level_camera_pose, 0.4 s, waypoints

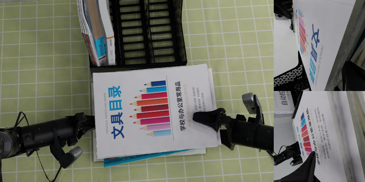R 168 999 220, -84 47 29, 43 88 -18, 100. L -95 1011 232, 84 44 31, -41 90 -16, 0. Camera 1071, 0 96 30, 100 0 0
R542750305416547529543588482100 L476753308584544531459590484000

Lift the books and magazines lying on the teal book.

R542750306417548530544588483100 L483752307584544532459590485000
